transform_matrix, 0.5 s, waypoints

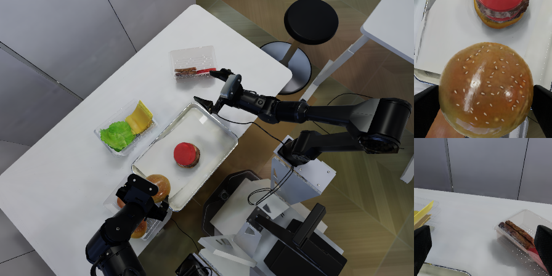R 378 -186 185, 95 24 -20, 25 -97 2, 99. L 265 171 151, 17 -35 -92, -96 -25 -9, 85. Camera 161 42 759, 16 -18 -97, -73 -68 1
right matrix: 0.191 0.251 0.949 0.378 0.065 -0.968 0.243 -0.186 0.979 0.015 -0.201 0.185; gripper: 0.099
left matrix: 0.202 -0.964 0.172 0.265 -0.904 -0.251 -0.347 0.171 0.378 -0.086 -0.922 0.151; gripper: 0.085

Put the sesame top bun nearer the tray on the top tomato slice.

right matrix: 0.191 0.251 0.949 0.378 0.065 -0.968 0.243 -0.186 0.979 0.015 -0.202 0.185; gripper: 0.100
left matrix: 0.164 -0.951 0.260 0.289 -0.671 -0.301 -0.677 0.039 0.723 -0.064 -0.688 0.129; gripper: 0.084
